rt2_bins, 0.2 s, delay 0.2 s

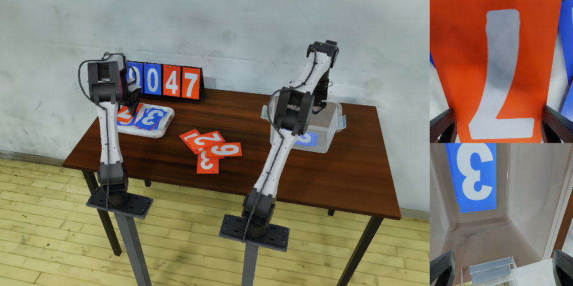R 482 -358 188, 27 -7 -96, 96 4 27, 86. L 417 401 46, 1 3 -100, -15 -99 -3, 74. Camera -619 -273 943, 71 19 -68, 26 -97 0

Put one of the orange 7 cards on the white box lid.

0 128 128 128 128 128 128 31 128 128 128 128 128 128 73
